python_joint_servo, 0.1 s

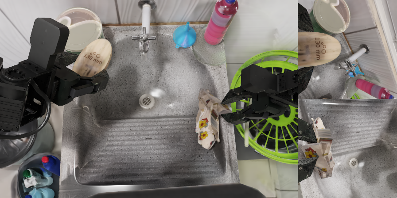R joints 1 -52 15 -128 7 46 73, 327 -203 75, 2 49 -87, 98 -17 -7, 31. L joints -24 51 -16 -133 113 71 58, 409 139 213, 56 -34 -76, -51 -86 0, 69. Camera 153 11 822, 27 -1 -96, -2 -100 0
right.servo_j([0.022, -0.905, 0.256, -2.234, 0.122, 0.807, 1.268])
right.gripper.move(0.031)
left.servo_j([-0.418, 0.895, -0.280, -2.319, 1.979, 1.246, 1.010])
left.gripper.move(0.069)

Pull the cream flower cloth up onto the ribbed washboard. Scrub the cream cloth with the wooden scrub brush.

right.servo_j([0.000, -0.933, 0.235, -2.155, 0.112, 0.701, 1.282])
right.gripper.move(0.000)
left.servo_j([-0.480, 0.904, -0.285, -2.259, 1.928, 1.252, 0.931])
left.gripper.move(0.028)
